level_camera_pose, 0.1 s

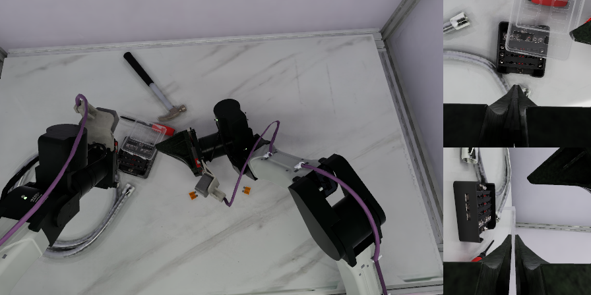R -131 679 245, -94 12 -31, -14 -99 3, 5. L -226 651 201, 14 74 65, 98 -1 -20, 0. Camera 763, 1 94 35, 100 -1 0
R467670311406512469486401503005 L443663300514574565598499480000

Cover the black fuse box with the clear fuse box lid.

R464672310407511466487401503000
